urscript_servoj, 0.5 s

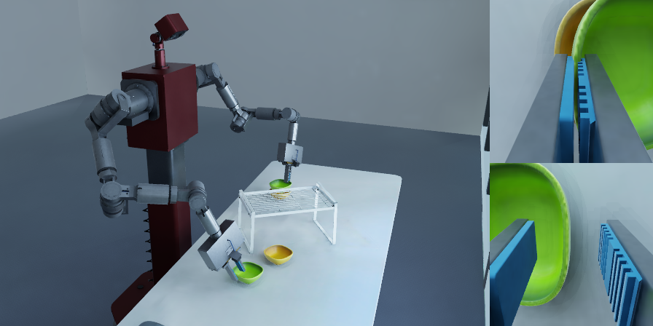R joints 131 -54 36 75 58 -59 -132, 454 -381 54, 32 27 -91, -30 -88 -37, 32. L joints -109 -62 106 -83 -54 89 9, 405 401 75, 1 -39 -92, -35 -87 36, 2. Camera 949 -1678 939, -32 88 -34, 94 34 0
servoj([2.2902, -0.9447, 0.6340, 1.3152, 1.0193, -1.0277, -2.2999]) # right
rq_move(143) # right
servoj([-1.8945, -1.0843, 1.8525, -1.4476, -0.9347, 1.5581, 0.1492]) # left
rq_move(249) # left

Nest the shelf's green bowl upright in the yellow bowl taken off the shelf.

servoj([2.2854, -0.9799, 0.6140, 1.2640, 1.0046, -0.9945, -2.3079]) # right
rq_move(144) # right
servoj([-1.9100, -1.1028, 1.8789, -1.3684, -0.9282, 1.5182, 0.2174]) # left
rq_move(255) # left
